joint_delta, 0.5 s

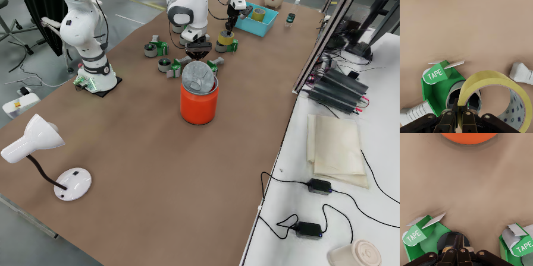R joints 27 8 7 -135 3 146 88, 424 -222 126, 2 5 -100, -83 -55 -5, 0. L joints -18 22 -23 -112 12 132 -43, 469 138 138, 0 0 -100, -7 -100 0, 8. Camera 850 -1141 863, -22 54 -81, 89 45 6

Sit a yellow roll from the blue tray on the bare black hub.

R500500500500500500500500 L424567505591526467378492
